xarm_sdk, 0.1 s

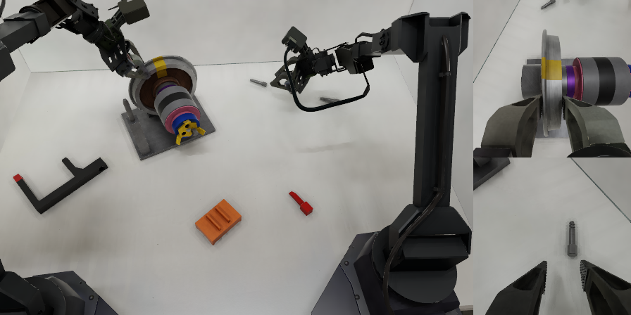R 571 -213 55, 42 65 -63, 83 -56 -2, 30. L 514 124 182, 13 -47 -87, -95 -30 1, 23. Camera -119 -3 715, 56 -8 -83, -15 -99 -1
right.set_servo_cartesian([571.1, -213.3, 55.3, -178.4, -50.8, 54.8])
right.set_gripper_position(374)
left.set_servo_cartesian([514.0, 124.2, 181.7, 179.0, -29.5, -72.2])
left.set_gripper_position(292)

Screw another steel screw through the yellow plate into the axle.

right.set_servo_cartesian([578.9, -223.5, 53.4, -180.3, -50.7, 55.4])
right.set_gripper_position(382)
left.set_servo_cartesian([515.8, 125.1, 180.5, 179.4, -29.1, -72.5])
left.set_gripper_position(6)
